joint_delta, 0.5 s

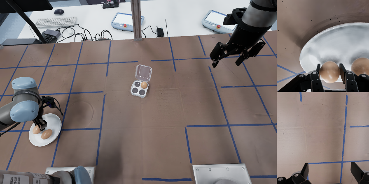R joints 80 -85 91 -89 -95 -9, 512 -352 291, -14 -5 -99, -1 -100 6, 87. L joints -58 -107 -127 -50 121 63, 329 589 30, -46 32 -83, -57 -82 0, 42. Camera 222 -14 694, 42 4 -91, -2 -100 -5

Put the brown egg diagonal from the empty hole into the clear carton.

R500500500500500500501 L506621498436411509490
